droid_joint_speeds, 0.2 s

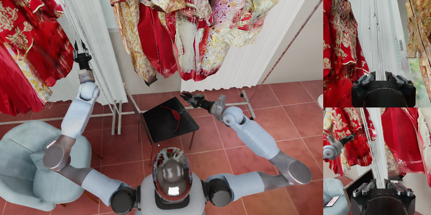R joints -103 -8 92 119 113 -22 -8, 504 -122 1021, 65 75 -14, 73 -66 -17, 22. L joints 124 34 -111 -78 -86 -5 -33, 763 424 1237, 90 18 40, 22 -97 -6, 27. Camera -161 35 1872, 57 -3 -82, -8 -100 -2

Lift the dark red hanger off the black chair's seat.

[-0.12, -0.26, -0.15, 0.13, 0.52, -0.17, 0.98, 0.78, -0.39, -0.69, -0.13, -1.06, -0.61, 1.00, 0.05, 0.73]
